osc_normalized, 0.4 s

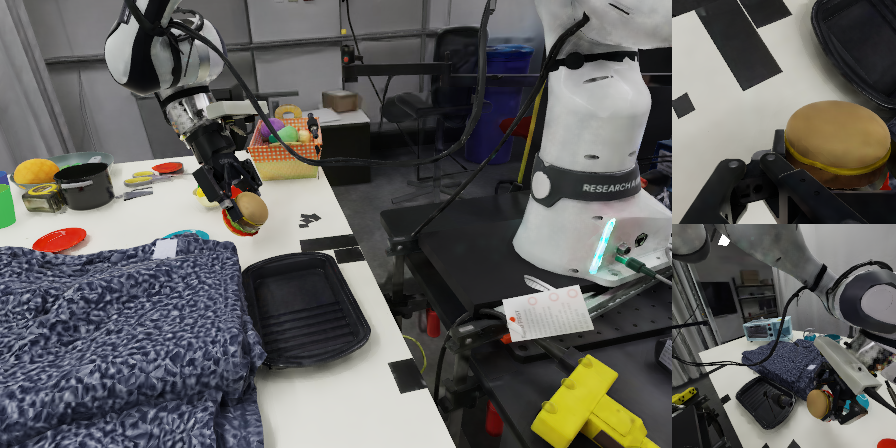R 441 -254 77, -35 48 -80, 55 80 23, 70. Camera 416 467 416, -16 -87 -46, -98 20 -5

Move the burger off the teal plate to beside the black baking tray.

[-0.188, 0.073, -0.033, 0.097, 0.417, -0.120, 0.32]
